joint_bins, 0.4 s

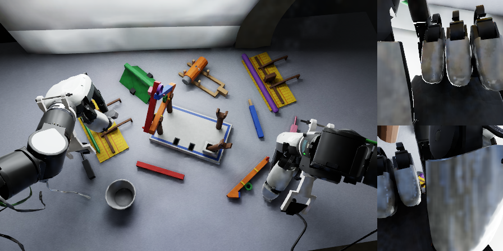R joints -19 -56 43 -32 -63 25, 299 -137 87, -35 56 -75, -65 43 63, 24, tips 23 98 80, 27 52 86, 23 74 8, 40 72 -2, 58 70 -13. L joints 37 -55 60 91 35 -76, 482 208 91, 21 -72 -67, 92 37 -12, 17, tips 35 -92 68, 36 -53 75, 15 -76 6, 30 -74 -6, 46 -72 -18. Camera 166 40 744, 40 -2 -92, -6 -100 0

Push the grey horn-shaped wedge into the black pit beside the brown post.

141 108 138 152 102 139 79 128 128 128 128 128 128 128 128 128 128 128 128 128 128 128 137 142 92 144 146 98 0 128 128 128 128 128 128 128 128 128 128 128 128 128 128 128
